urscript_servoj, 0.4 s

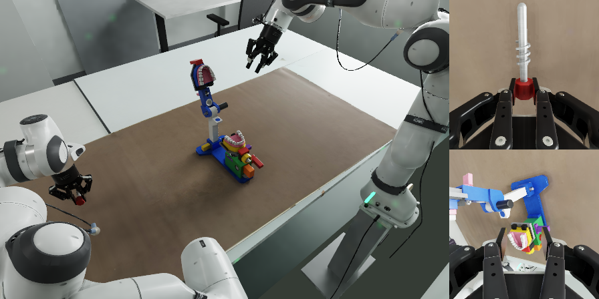R joints 17 0 -7 -99 34 104 20, 559 -158 334, 0 56 -83, -28 -80 -54, 45. L joints 74 57 -82 -102 59 100 -7, 586 597 54, -8 2 -100, -19 -98 -1, 26. Camera -175 522 868, 57 -42 -70, -59 -81 0
servoj([0.2900, 0.0075, -0.1135, -1.7301, 0.6020, 1.8222, 0.3439]) # right
rq_move(123) # right
servoj([1.2914, 0.9990, -1.4276, -1.7749, 1.0274, 1.7460, -0.1248]) # left
rq_move(179) # left

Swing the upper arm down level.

servoj([0.2273, 0.1046, -0.1507, -1.7598, 1.0025, 1.7989, 0.1482]) # right
rq_move(121) # right
servoj([1.2862, 1.0104, -1.4287, -1.7690, 1.0307, 1.7440, -0.1267]) # left
rq_move(254) # left
